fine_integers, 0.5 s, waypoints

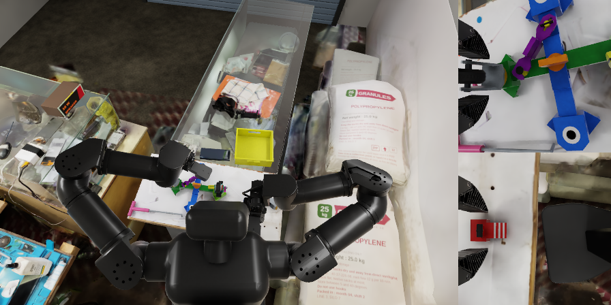R 211 -128 28, 1 1 -100, 14 99 1, 47. L 368 188 87, 9 24 -97, -93 36 0, 48. Camera -159 -7 1091, 55 -3 -84, -2 -100 3
21092,-12751,2825,2162,31225,120,4684,36813,18778,8722,-16439,24100,2231,4824

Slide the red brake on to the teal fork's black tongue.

20971,-12733,1404,2189,31254,151,4760,36640,17946,11794,-16411,24086,2149,4959
